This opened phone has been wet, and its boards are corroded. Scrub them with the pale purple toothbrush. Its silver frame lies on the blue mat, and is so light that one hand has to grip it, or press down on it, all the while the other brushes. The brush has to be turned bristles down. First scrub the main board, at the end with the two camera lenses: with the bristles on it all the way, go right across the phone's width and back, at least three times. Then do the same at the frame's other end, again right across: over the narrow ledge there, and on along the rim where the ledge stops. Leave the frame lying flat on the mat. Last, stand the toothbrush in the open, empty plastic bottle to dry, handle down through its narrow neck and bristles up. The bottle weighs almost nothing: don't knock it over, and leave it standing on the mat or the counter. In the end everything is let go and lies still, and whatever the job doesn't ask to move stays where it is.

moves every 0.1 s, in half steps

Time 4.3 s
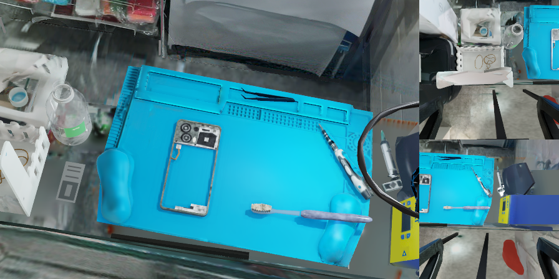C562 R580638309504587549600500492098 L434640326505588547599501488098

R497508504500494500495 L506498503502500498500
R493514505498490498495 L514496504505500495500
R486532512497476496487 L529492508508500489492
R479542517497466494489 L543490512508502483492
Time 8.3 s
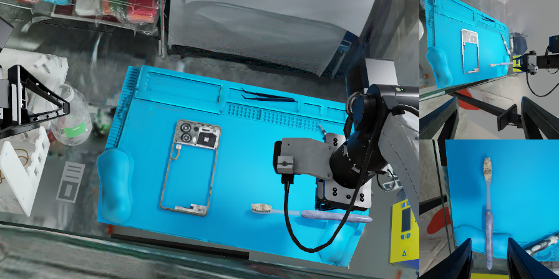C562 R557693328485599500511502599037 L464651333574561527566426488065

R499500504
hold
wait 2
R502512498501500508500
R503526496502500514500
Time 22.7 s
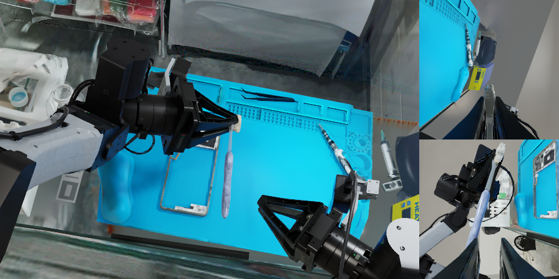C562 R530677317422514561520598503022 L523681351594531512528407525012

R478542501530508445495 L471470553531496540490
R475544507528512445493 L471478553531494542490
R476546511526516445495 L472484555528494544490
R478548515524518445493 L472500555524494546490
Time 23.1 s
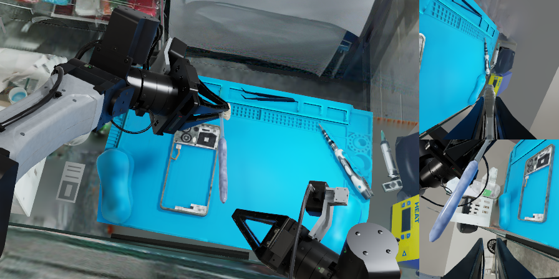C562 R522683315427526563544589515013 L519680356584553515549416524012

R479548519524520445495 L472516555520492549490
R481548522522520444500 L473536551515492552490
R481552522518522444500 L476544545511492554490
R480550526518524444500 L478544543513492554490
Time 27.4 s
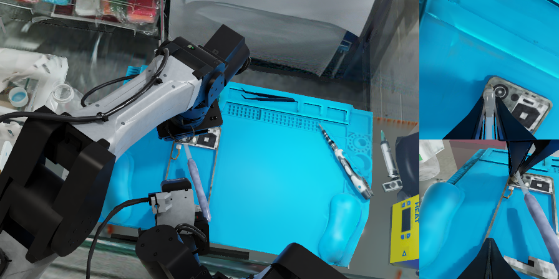C562 R499712332482545587598499520000 L504710363492597524596500529012

R510522487494500499500 L533524480
R510522487494500499500 L547524480
R510522487494500499500 L539524481496496499490
R510522487494498497500 L535522480494494499490
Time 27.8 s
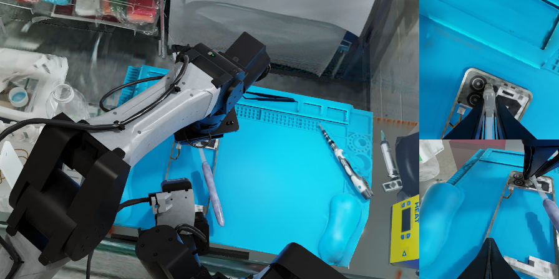C562 R499712332483545588598500520000 L511710362492596526596501527012

R510522487494498497500 L529522482494492499490
R510522487494498497500 L530522484494494497490
R510520489492498497500 L528522484494494497490
R510520489493498495500 L520522485492496497490
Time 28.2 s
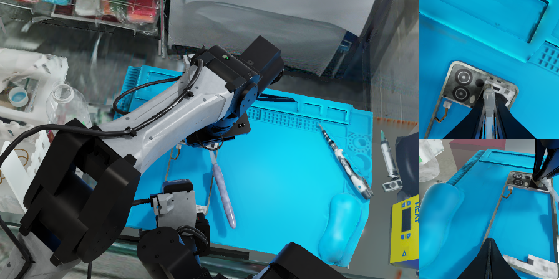C562 R500712331482544588598501519000 L515710361491596527596501528012

R507518491495498495500 L518522484492496497490
R507516491495498495500 L518522484492496497490
R509516491495498495500 L522524483492496497490
R509516491495498495500 L524522483492496497490
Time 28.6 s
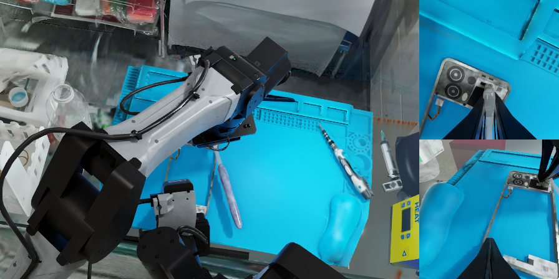C562 R500712331482544588598501519000 L517710361491596527596501528012

R509516491495498495500 L521522483492496497490
R507516491495498495500 L512524483492496497490
R507516491495498495500 L508522485492496497490
R509516491495498495500 L506524485492496499490
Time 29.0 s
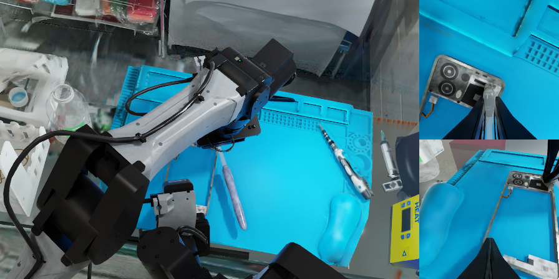C562 R500712331482544588598501519000 L519710360492596527596501528012

R509516491495498495500 L506524485492496499490
R509516491495498495500 L506522487492496499490
R507516491495498495500 L504522486492496499490
R507516491495498495500 L502522488494498499490
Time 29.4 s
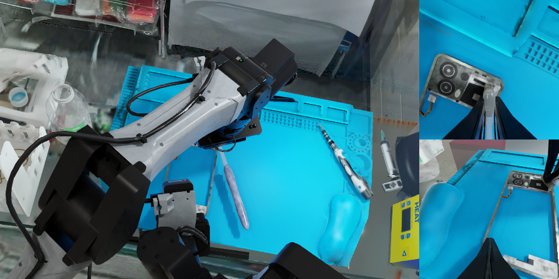C562 R500712331482544588598501519000 L519710360491596526596500530012

R507516491495498495500 L502522488494500499490
R509516491495498495500 L500522486492500501490
R509516491495498495500 L498522486492500501490
R509516491495498495500 L469520490494500501490
R507516491495498495500 L440520494494500501490
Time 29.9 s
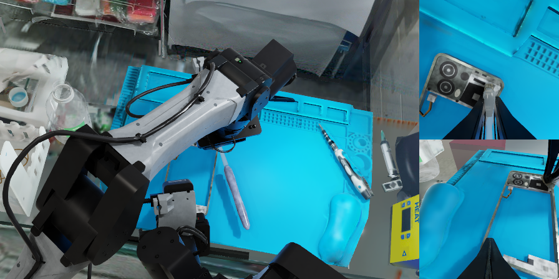C562 R500712331482544588598501519000 L519710360493596528595498530012

R507516491495498495500 L422518496492502503490
R507516491495498495500 L411516498487502506490
R509516491495498495500 L402516507489502509490
R509516491495498495500 L401514513493500507490
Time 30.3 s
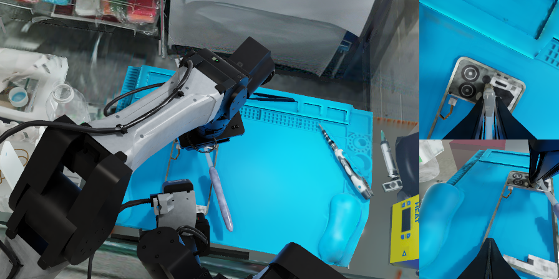C562 R500712331482544588598501519000 L512710360495597526596497529012

R509516491495498495500 L399512513493500507490
R507516491495498495500 L400508511493500509490
R507516491495498495500 L428504510495498509490
R507516491495498495500 L470504500495500509490
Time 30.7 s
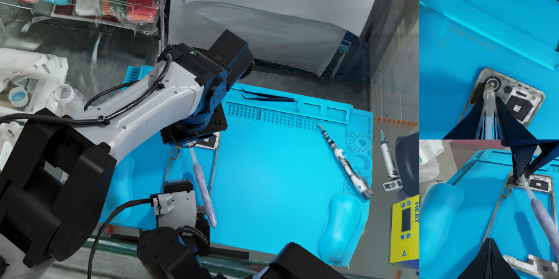C562 R500712331482544588598501519000 L506710361496597524596497529012

R509516491495498495500 L496498497497500508490
R509516491495498495500 L513496494497500510490
R509518491495498495500 L537496493499500508490
R507518491495498495500 L556496489
